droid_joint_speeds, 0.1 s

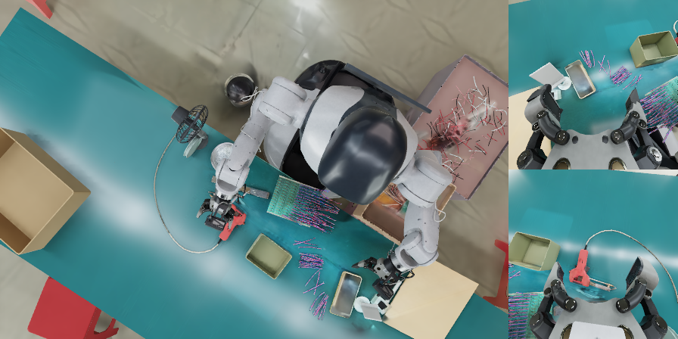R joints -90 -78 93 -126 -77 -3 63, 455 -250 197, 80 11 -59, 14 -99 1, 121. L joints 109 -81 -122 -133 52 -31 -60, 354 338 217, 78 -23 -58, -28 -96 1, 121. Camera 287 -180 1649, -6 -3 -100, -51 86 0

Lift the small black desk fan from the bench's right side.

[-0.75, -0.01, 0.21, -0.42, -0.02, -0.03, -0.61, 0.00, 0.00, 0.00, 0.00, 0.00, 0.00, 0.00, 0.00, 0.00]
